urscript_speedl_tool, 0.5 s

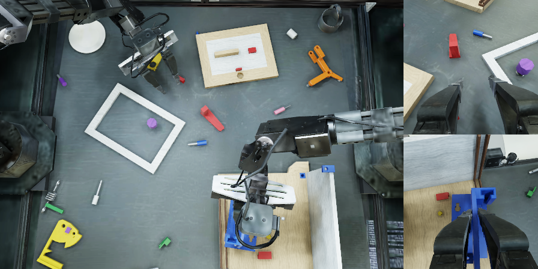R 84 704 -40, -11 70 -70, -99 -1 15, 6. L -80 797 289, 51 48 -71, -81 -1 -59, 34. Camera 857, 0 98 20, 100 0 0

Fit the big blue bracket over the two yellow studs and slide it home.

speedl(in_tool([-0.030, -0.048, 0.041, 0.11, 0.01, -0.12]), a=5) # right
rq_move(255) # right
speedl(in_tool([0.000, 0.000, 0.000, 0.00, 0.00, 0.00]), a=5) # left
rq_move(113) # left
